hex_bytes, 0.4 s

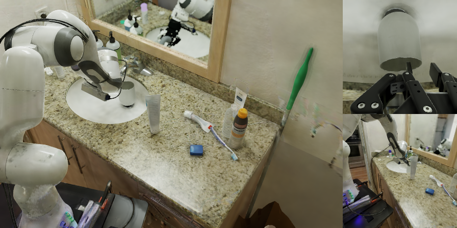R -265 966 1177, 29 77 57, -85 -6 52, 35. Camera 952, 0 71 70, 100 0 0

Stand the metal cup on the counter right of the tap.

80D8088EA80D7EC7F2982
